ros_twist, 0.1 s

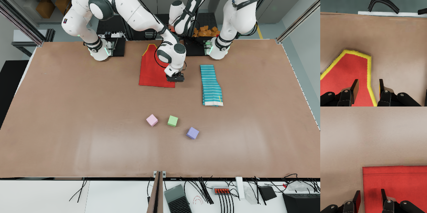R 282 126 35, 0 -1 -100, -5 -100 1, 40. L -74 120 46, 2 -1 -100, -3 100 -2, 39. Camera 824 29 937, -33 -2 -94, 0 100 -2

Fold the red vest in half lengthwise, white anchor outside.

right_twist: {linear: {x: 0.002, y: -0.001, z: -0.026}, angular: {x: 0.00, y: 0.01, z: 0.03}}
right_gripper: {position: 0.039}
left_twist: {linear: {x: 0.003, y: 0.000, z: -0.027}, angular: {x: 0.03, y: 0.01, z: 0.01}}
left_gripper: {position: 0.040}
